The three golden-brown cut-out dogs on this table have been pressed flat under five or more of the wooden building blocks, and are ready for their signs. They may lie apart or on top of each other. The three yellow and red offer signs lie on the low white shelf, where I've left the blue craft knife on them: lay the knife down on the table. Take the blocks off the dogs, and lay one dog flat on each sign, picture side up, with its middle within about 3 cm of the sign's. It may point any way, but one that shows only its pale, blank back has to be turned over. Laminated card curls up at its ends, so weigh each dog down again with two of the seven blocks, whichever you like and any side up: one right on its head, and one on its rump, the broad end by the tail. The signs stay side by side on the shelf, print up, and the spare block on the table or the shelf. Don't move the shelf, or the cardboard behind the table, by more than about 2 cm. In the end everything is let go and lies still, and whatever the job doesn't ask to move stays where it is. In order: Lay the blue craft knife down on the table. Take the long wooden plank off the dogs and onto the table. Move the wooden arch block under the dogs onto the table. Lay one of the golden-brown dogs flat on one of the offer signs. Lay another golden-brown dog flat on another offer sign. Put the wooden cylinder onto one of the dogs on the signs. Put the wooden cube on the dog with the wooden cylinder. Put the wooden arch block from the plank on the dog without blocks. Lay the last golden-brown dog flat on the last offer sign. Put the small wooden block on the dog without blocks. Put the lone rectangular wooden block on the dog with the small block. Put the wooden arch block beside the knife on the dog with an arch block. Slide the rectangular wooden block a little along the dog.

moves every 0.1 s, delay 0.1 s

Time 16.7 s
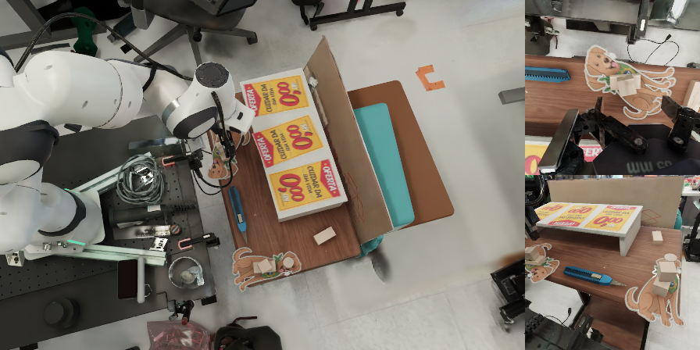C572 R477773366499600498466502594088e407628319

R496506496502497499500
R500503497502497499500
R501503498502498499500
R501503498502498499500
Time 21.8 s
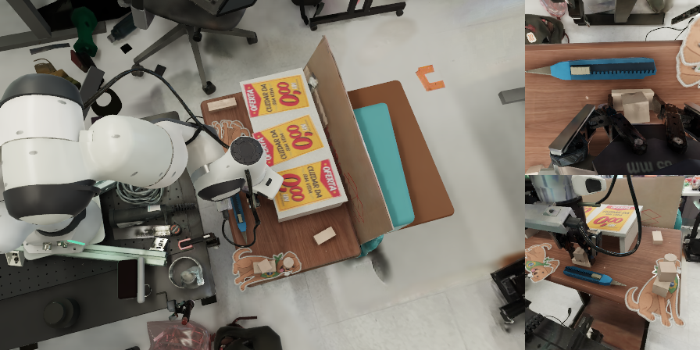C572 R496790333500600500476500597060e424638309

hold
hold
hold
R499499499500501501521
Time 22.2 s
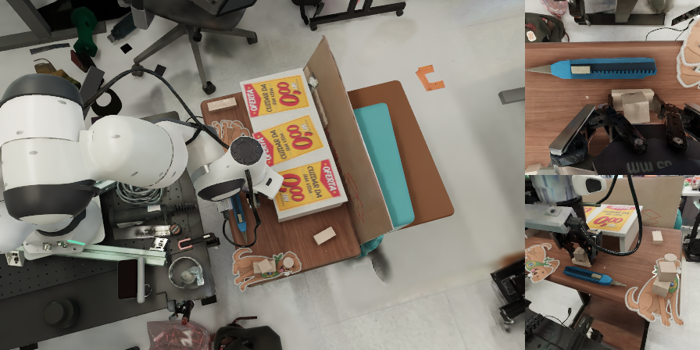C572 R496790333500600500474500597060e424638309

R499499500500501501521
R499498500500501501521
R499497500500501501513
R499481500
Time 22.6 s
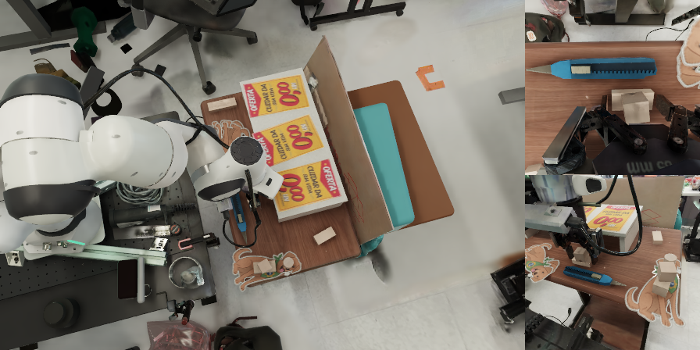C572 R496790333500600500474500597079e423638308

R499464500
R490446511500495501508
R481432523499488501508
R466453540499473501506
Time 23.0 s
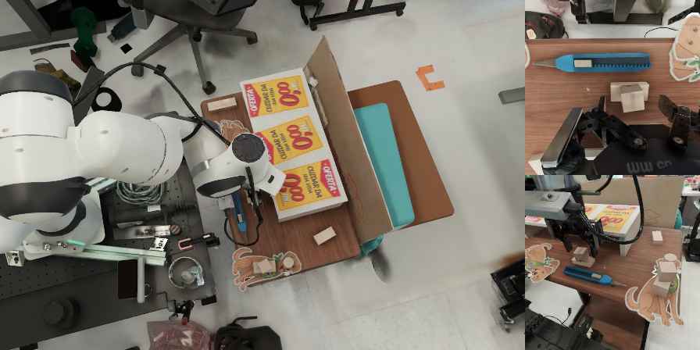C572 R497783334501600501472499596085e420635309

R452480551498460501500
R444507556498451501500
R443523558498447501500
R452525553499449500500
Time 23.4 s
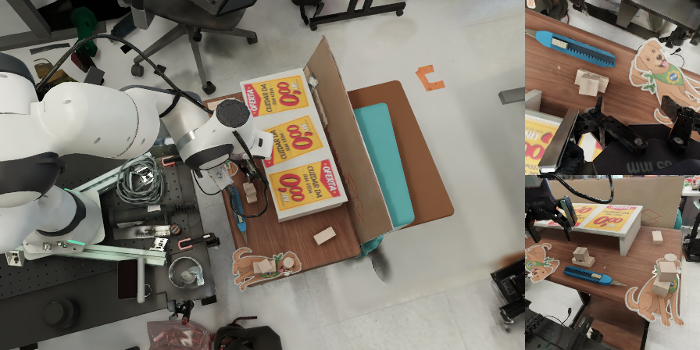C572 R487776351500600500437500578088e412630313

R460525549500453500500
R476517532500469500500
R488509517500483500500
R496503506500492499500
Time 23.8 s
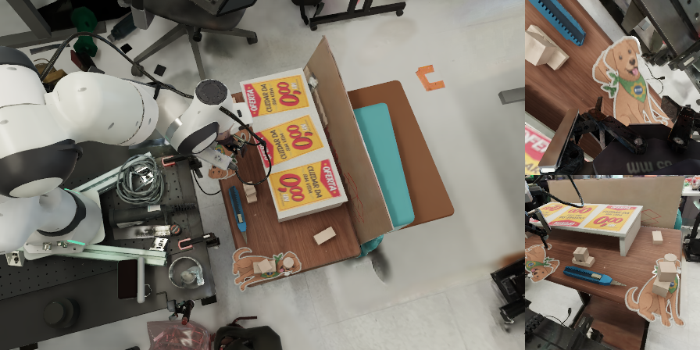C572 R475783364499600500411499545088e414632316

R500500502500496499500
R501499502
R501499502
R501499501
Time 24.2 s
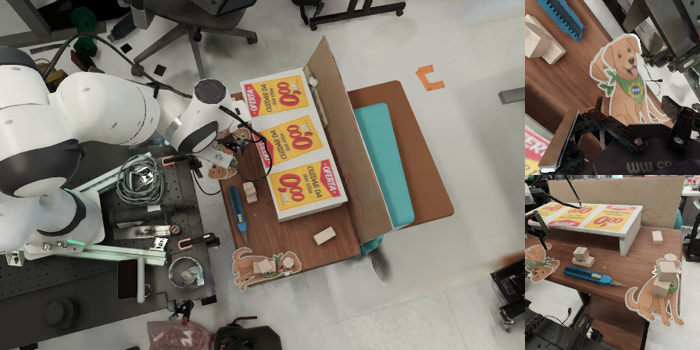C572 R475783365499600500409499540088e415632316

R500499501
hold
hold
hold
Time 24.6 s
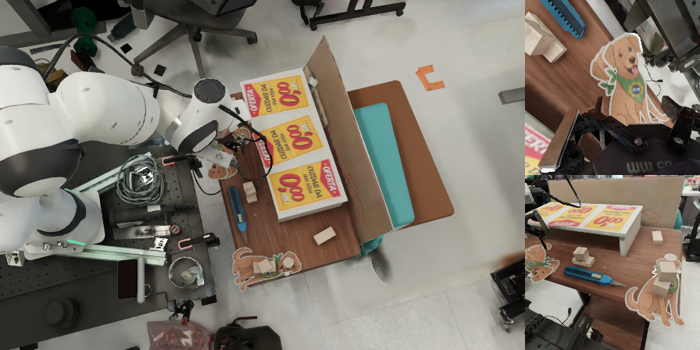C572 R475783365500600500408500539088e415632316

hold
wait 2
R500509500
R500518500
R500522500
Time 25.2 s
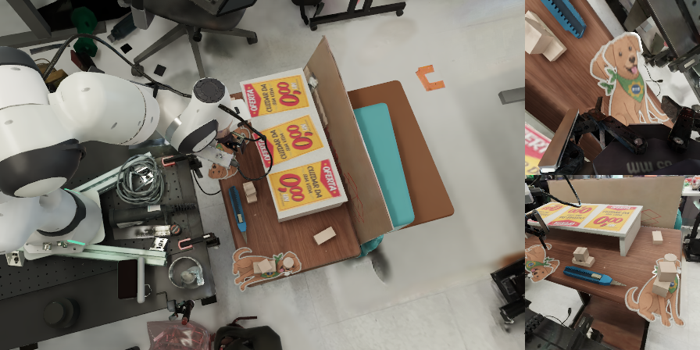C572 R475784365500600500408500539088e416633316

R500522500
R501518501
R502513503
R503508504
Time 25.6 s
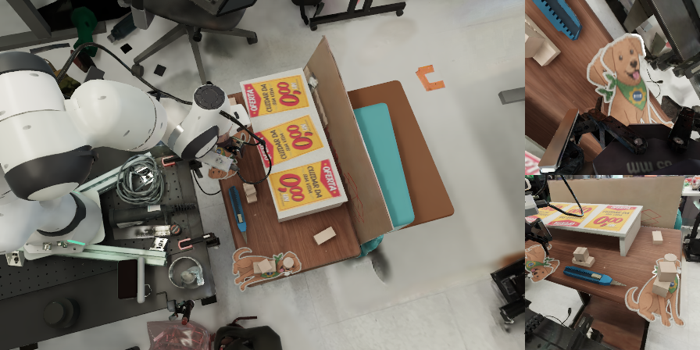C572 R474788365499600500408499539088e419635316

R503505503
R502504503
R502504502
R502503502
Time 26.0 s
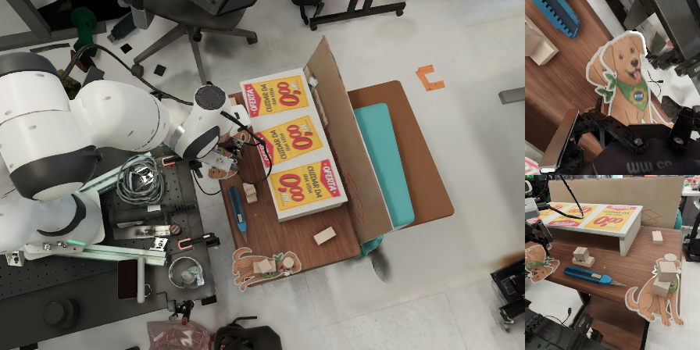C572 R475790365500600500408500539088e420636317

R501502501
hold
hold
R500500499500500500460
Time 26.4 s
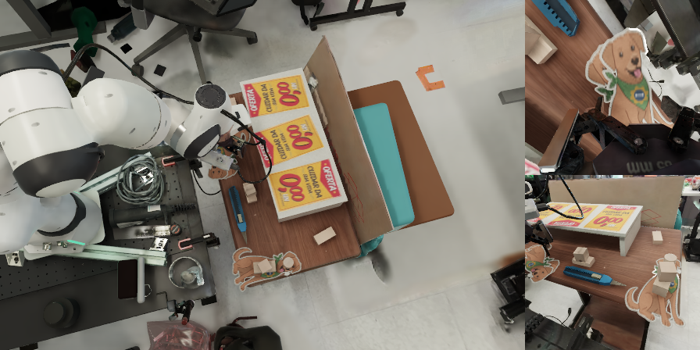C572 R475790366500600500408500540088e421636317

R500500500500500500460
R500500500500500500462
R500500500500500500473
R500500500500500500483
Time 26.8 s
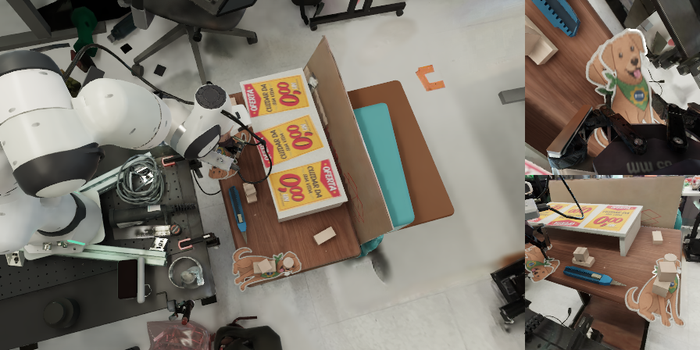C572 R475790365500600500408500540064e421636317

R499500500500500500486
R499500500500500500486
R499500500500500500486
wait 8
R494490499
R489479498
R482458496
R477438492
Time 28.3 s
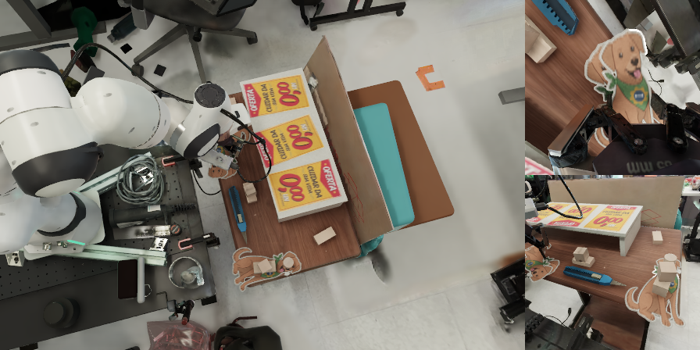C572 R474788368500600501409499541062e417634318

R485418491
R495406491497498499490
R514424505496513499490
R514450506496514499490
